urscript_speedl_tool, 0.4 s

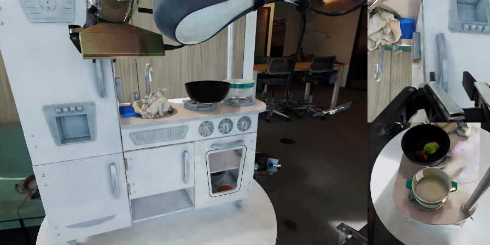R -189 14 537, -40 55 74, -89 -3 -46, 42. Camera 669, -1 32 95, 100 3 0

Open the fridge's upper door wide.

speedl(in_tool([0.001, -0.001, 0.001, 0.00, 0.00, -0.01]), a=5)
rq_move(134)
